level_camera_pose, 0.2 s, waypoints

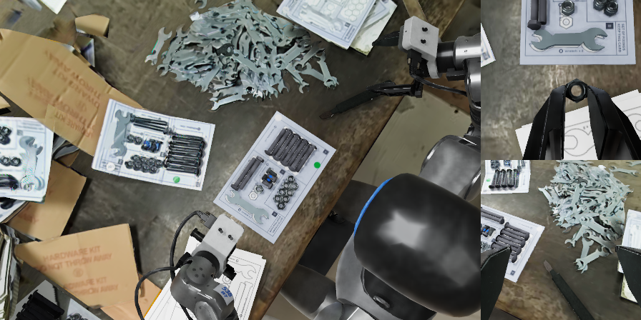R 234 755 312, -81 57 12, 19 6 98, 82. L -23 892 24, 34 81 47, 82 -1 -57, 17. Camera 968, 0 98 19, 100 0 0
R558689328419557512519506598082 L494723256534581547582499443017

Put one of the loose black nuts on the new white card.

L491727249533580549583500444000
